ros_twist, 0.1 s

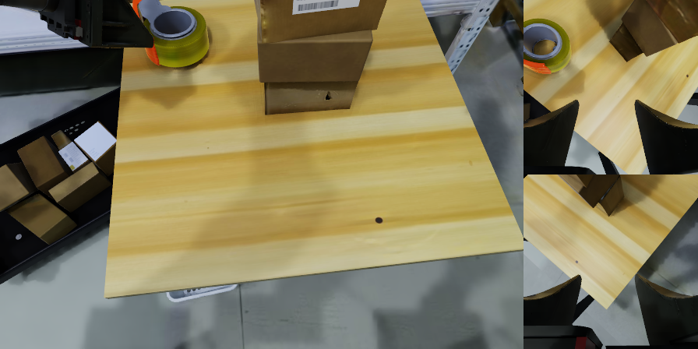R 352 -313 265, 43 61 -67, 70 -69 -18, 73. L 417 166 200, 49 -65 -59, -62 -73 29, 73. Camera 53 -16 528, 44 3 -90, 2 -100 -3

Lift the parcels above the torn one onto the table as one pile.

right_twist: {linear: {x: 0.070, y: 0.044, z: -0.026}, angular: {x: 0.19, y: -0.30, z: 0.47}}
right_gripper: {position: 0.073}
left_twist: {linear: {x: 0.067, y: -0.112, z: -0.040}, angular: {x: -0.35, y: -0.29, z: -0.38}}
left_gripper: {position: 0.073}
